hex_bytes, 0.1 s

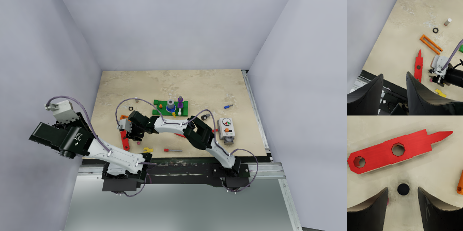R -247 928 367, -71 70 -1, -2 0 100, 43. L -385 618 285, -35 53 77, 91 0 41, 34. Camera 966, -1 88 48, 100 1 0

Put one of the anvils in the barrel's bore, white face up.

7F68008098008008007FE7FE7FB8007F68027FB9A8
